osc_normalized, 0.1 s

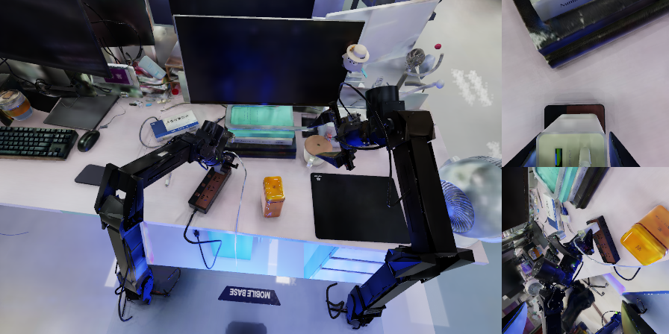R 340 -130 333, 33 66 -68, -59 -42 -69, 74. L 422 141 85, 45 -17 -88, -35 -94 0, 47. Camera -132 6 877, 57 3 -82, 9 -100 3

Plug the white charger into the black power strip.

[0.000, 0.000, 0.000, 0.000, 0.000, 0.000, -0.70, 0.003, -0.002, 0.007, -0.003, -0.006, 0.000, -0.61]
